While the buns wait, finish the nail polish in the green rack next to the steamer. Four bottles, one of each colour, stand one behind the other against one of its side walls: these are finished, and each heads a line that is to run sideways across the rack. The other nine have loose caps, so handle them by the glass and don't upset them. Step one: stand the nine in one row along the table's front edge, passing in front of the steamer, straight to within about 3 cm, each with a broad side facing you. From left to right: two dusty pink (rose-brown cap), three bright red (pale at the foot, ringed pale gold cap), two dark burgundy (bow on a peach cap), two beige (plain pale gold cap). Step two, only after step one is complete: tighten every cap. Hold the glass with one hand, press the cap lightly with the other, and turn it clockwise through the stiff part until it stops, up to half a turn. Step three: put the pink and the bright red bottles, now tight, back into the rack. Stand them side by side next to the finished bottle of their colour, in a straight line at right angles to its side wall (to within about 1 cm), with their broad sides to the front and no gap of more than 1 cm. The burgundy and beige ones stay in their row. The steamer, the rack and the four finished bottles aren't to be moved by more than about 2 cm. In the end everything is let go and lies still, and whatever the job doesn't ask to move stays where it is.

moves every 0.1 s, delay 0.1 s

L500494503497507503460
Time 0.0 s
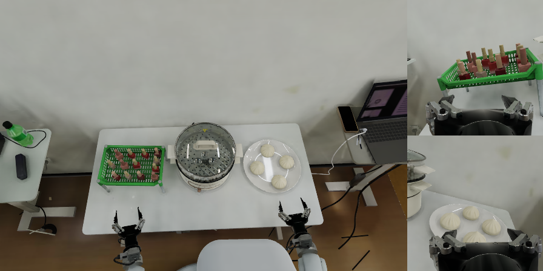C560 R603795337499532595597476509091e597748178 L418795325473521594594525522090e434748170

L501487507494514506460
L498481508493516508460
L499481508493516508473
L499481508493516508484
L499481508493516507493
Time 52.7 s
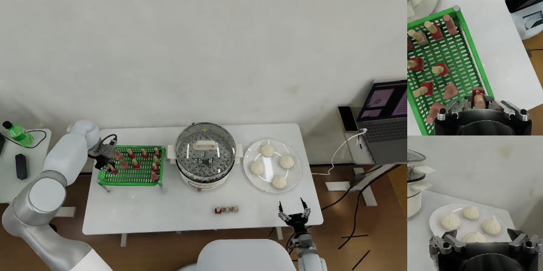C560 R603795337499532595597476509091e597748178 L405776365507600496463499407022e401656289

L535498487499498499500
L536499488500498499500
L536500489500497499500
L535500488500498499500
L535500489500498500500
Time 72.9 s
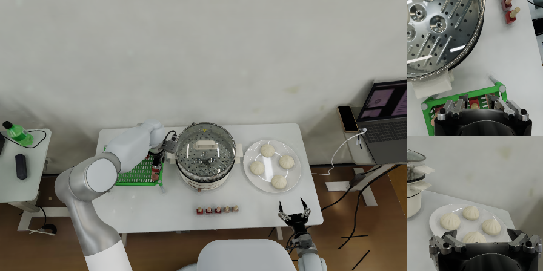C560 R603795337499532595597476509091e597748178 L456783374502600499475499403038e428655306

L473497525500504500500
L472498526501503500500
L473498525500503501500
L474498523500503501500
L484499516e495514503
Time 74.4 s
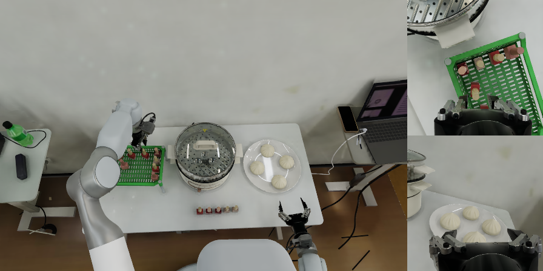C560 R603795337499532595597476509091e597748178 L433780394501600498464499407038e427669311

L498500503
hold
hold
hold
L500514499500501500500
L499527499500502500500
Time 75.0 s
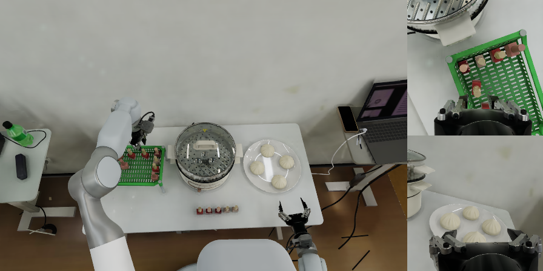C560 R603795337499532595597476509091e597748178 L433781395502600498463499407038e427671312

L499533498500502500500
L498528499500502500500
L499522499
L499512500
L499510500
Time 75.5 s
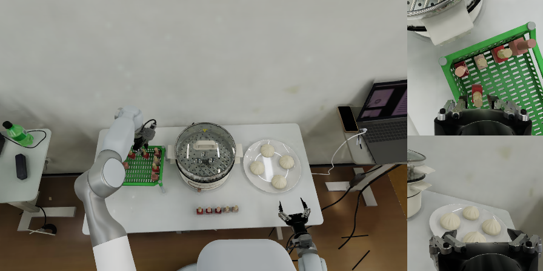C560 R603795337499532595597476509091e597748178 L433793395502600498460499408038e428678314

L499510501
L499512500
L499509500
L498508501
L499508501
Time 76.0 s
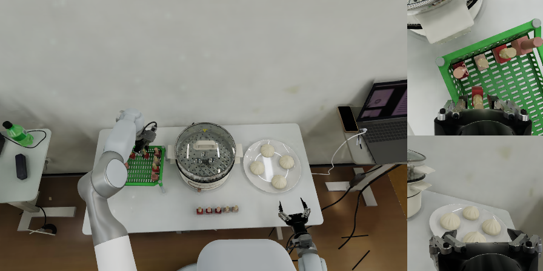C560 R603795337499532595597476509091e597748178 L433798395502600498460499408038e429681315

L499508500
L499507500e496507499
L498504500e496505499
hold
hold
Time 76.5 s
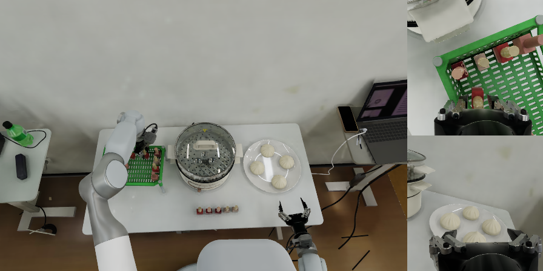C560 R603795337499532595597476509091e597748178 L433801395502600498460499408038e428684315

hold
L500499501500500500478
L500499501500500500478
L500500500500500500485
hold
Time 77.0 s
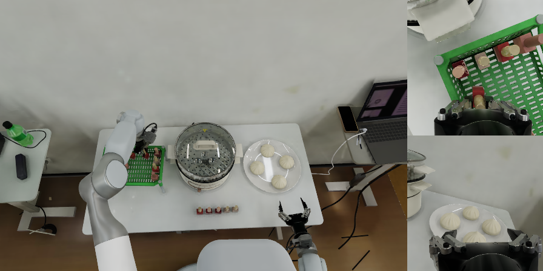C560 R603795337499532595597476509091e597748178 L432800395502600498460499408021e428684315

L501501499500500500495
L501501499500500500495
L500486499500500500505
L500470499
L499452503
L499445504
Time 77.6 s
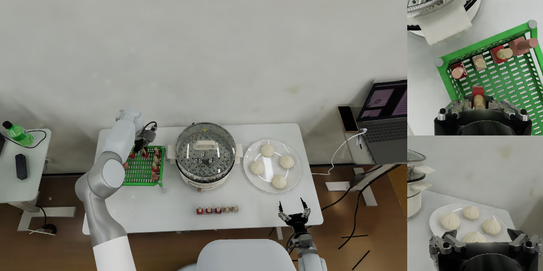C560 R603795337499532595597476509091e597748178 L433794394502600497460498408021e427679313

L507448495501498500500
L515454486501496500500
L523473477500496500500
L525489474500496500500
L524498472500497500500
